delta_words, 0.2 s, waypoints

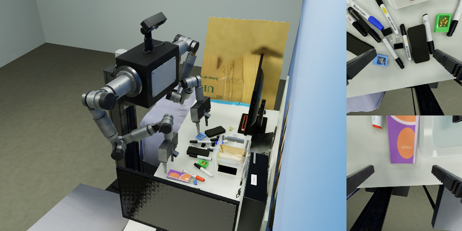R -24 1212 1295, 0 100 0, -38 0 -92, 92. L 172 1133 1521, 13 99 -7, -53 0 -85, 92. Base. Camera 1285, 0 56 83, 100 0 0

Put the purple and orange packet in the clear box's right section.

R right 3 down 4 away 1 tipaway 0 L right 0 B500500500
